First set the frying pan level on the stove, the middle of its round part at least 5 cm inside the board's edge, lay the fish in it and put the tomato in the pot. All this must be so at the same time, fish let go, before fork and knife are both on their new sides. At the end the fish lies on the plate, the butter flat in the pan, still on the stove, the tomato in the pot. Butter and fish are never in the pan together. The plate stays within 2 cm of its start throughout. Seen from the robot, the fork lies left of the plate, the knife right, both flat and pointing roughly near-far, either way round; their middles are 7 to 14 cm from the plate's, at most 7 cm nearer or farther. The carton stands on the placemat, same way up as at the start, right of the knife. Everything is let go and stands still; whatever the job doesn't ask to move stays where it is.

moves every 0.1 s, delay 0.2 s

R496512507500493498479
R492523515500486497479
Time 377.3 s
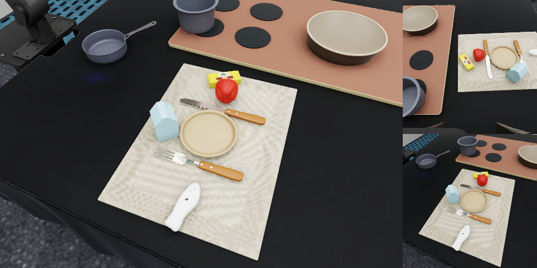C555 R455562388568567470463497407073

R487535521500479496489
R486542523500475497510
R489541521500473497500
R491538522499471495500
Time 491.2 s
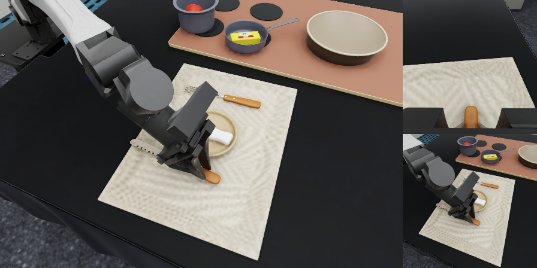C555 R498613304571559463457496410017

R499500497
R499500498
hold
hold
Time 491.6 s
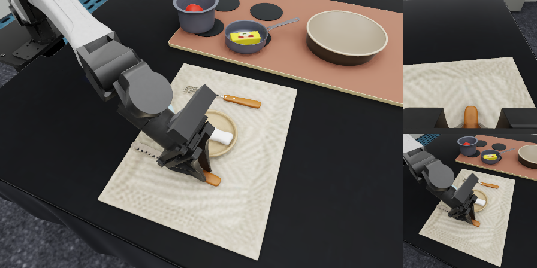C555 R498614303572558462457496410017

hold
hold
R499500501501500501524
R499500501501500501524
R499500501501500501523
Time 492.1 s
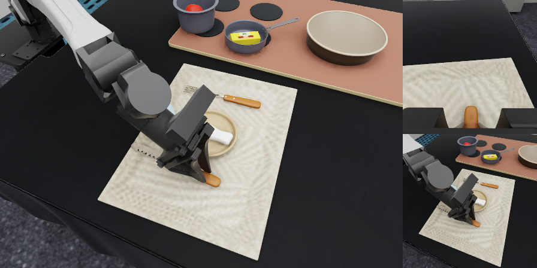C555 R498614303573558462457496410018

hold
hold
hold
hold
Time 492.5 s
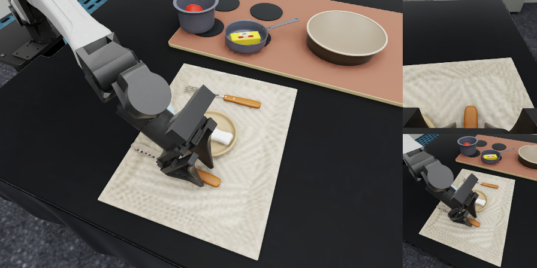C555 R498614303572558462457496410040

R500498499
R498481499
R495466499
R489449502
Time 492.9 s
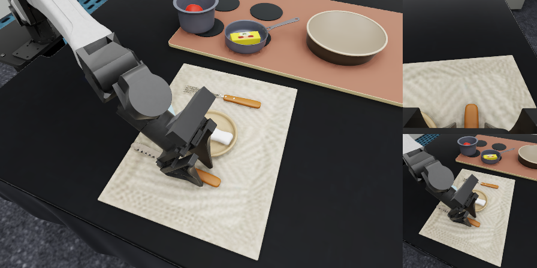C555 R498614303572559463457496410040

R484437505
R477429513499494500500
R483430511497493498500
R483418514494488497500
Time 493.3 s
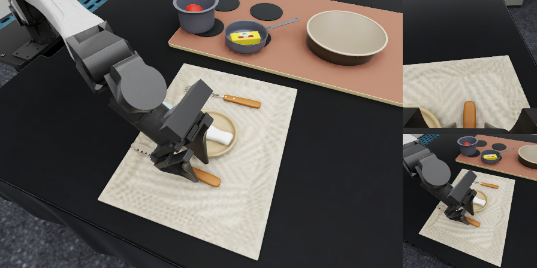C555 R495610304570563465457498410040

R489430510493490496500
R483434519494485498500
R476436526495481499500
R469438533496477500500
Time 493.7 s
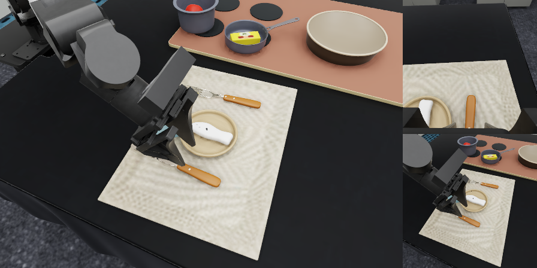C555 R490597306572563471464499407040

R466436535495476499500
R470451533495475499500
R475469531495474499500
R481494529497473501500
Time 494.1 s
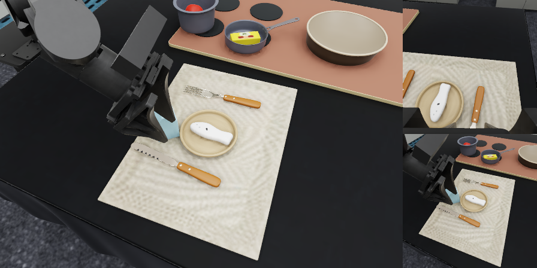C555 R483587312576564485482499402040

R484512528498472502500
R484517525498474501500
R487521521498477501500
R488525518499480501500
